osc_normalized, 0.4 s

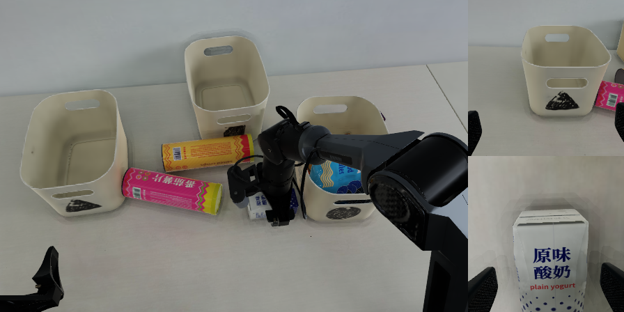R 314 -129 35, 0 0 -100, 100 0 0, 86. L 181 304 191, 96 2 -29, 4 -100 7, 105. Camera -37 -4 728, 57 -7 -82, -12 -99 0

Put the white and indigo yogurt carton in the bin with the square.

[0.000, -0.001, -0.029, -0.001, 0.001, 0.005, 0.14, 0.000, 0.000, 0.000, 0.000, 0.000, 0.000, -1.00]
